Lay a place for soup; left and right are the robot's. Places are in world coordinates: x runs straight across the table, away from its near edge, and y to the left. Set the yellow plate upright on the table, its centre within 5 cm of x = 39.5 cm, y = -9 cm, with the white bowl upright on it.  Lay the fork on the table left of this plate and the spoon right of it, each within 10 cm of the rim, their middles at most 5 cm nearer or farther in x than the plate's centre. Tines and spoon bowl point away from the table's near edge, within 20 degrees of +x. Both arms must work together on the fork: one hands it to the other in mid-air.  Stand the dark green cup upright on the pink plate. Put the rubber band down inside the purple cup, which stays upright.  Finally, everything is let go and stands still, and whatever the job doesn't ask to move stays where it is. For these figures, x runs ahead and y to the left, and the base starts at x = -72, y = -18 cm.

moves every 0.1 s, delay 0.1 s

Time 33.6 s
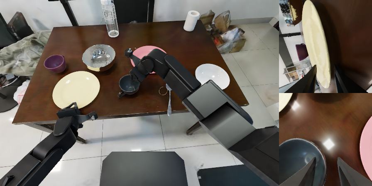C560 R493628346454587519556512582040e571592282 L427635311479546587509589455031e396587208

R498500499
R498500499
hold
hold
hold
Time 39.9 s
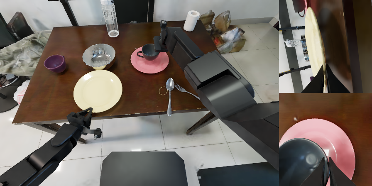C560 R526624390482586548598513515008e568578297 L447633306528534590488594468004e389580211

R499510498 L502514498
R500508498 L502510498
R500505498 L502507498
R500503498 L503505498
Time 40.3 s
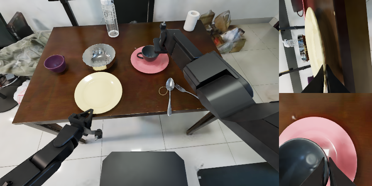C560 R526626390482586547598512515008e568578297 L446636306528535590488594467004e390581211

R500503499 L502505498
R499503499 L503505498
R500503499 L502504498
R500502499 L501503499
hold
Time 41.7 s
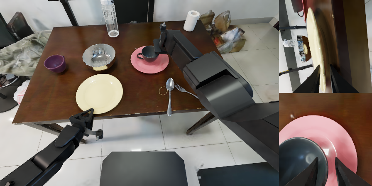C560 R526627389482587546598512515031e568578296 L447637306528535590489594467018e390582210

hold
R501489495 L497496489
R504480490 L493492478
R507471490503499500500 L491488471
R516475488 L487487471
R525483488501499501500 L491476486
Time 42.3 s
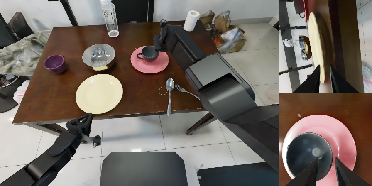C560 R526620386481588544598514515031e570579295 L446634298528535589490594467018e388578207

R527487489500498502500 L496470495
R533492490499500503500 L504473506495500500500
R534494490499500503500 L511481510488501500500
R533496489498500503500 L519484517486503501500
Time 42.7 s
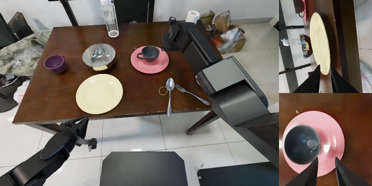C560 R535615381477588542597518517031e579581291 L446629295527544586489590458018e384572207

R533496490498500503500 L522483524486504501500
R533496490499499503500 L525487522485504500500
R534497489499499502500 L525491520485503501500
R535499488498500502500 L528492520485502500500
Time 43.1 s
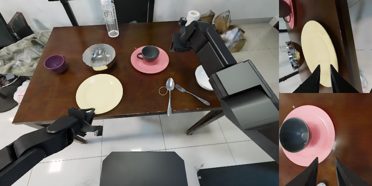C560 R545614377471588538595524519031e587582287 L453627302528566570484575436018e384575220

R534498489498500502500 L530493519484502499500
R533498489499500502500 L527494520485502500500
R533498489499500502500e529493487 L524498520485502501500
R534500488498500501500e530491487 L523501519484501502500
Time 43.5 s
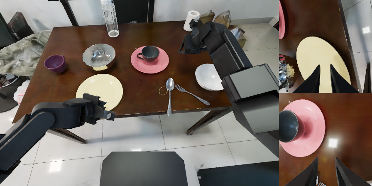C560 R555614374465587534593530519031e595582282 L465625308530581550481557420018e392584237

R537501488499499498500 L523503518484500502500
R531501488499499501500 L524503517484500501500
R529503487498499501500 L523506514482501501500
R536503487497500501500 L526507515485501502500
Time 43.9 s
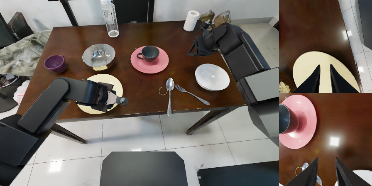C560 R565614370462587531592533521031e604579278 L475624313530591529478536410018e404590254

R542502487497500502500e530486486 L529507516488500503500
R545505485497501501500e531484485 L534506512487501501500e521487544
R540510488497502497500 L521506508491501501500e509485533
R531510488496501500500 L515506510494500503500
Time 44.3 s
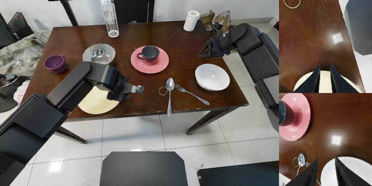C560 R578612366458586529590537521031e612575274 L488625319529595513475521405018e414588270

R530511485496499501500 L524506508492500502500
R542511483496501501500e523484487 L537507506490501501500e527487535
R539508487496503500500e522483490 L525503507494500501500e515483529
R542510487495501496500 L517502509496501503500
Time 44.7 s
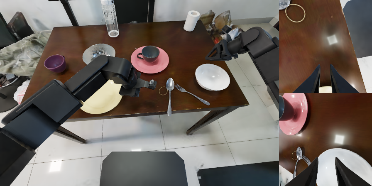C560 R586613362453584526588542522031e618572271 L500626322528596504474511404018e422583282

R535509487496499500500 L524505506492500501500
R536507488497501501500 L534506505491500501500e531486527
R535505490497503499500 L524504505494500501500e520482524
R532504491497502499500e514483496 L513502508496500503500
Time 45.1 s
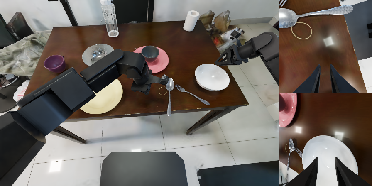C560 R596616357452585522587544523031e622568269 L511626324528596496473503404018e431579291

R526504492e513483498 L512505504495499502500
R529505491497501498500 L517506501495500501500
R523505491 L514503500496500500500e513488513
R520505494 L508502503497500501500e508485513
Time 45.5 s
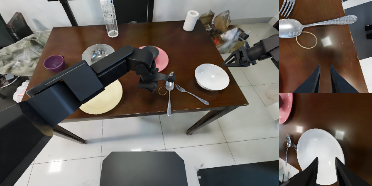C560 R603616355450584521586546523031e626564268 L516627325526596491473499404018e437575296

R518502495 L502502504498500503500
R518501495498501499500e508486500 L506503502497499501500
R517501495e508485501 L507503499
R520503494498501497500 L506502501498500500500
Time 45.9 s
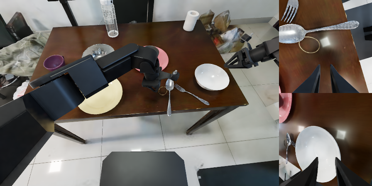C560 R606617354448583520585548522031e627562268 L520627326525596489473496404018e441571300

R517503493 L505501502497500500500e506489508
R513503495 L503502501e504488508
R511502495 L499501502
R510502496e504492500 L498502500
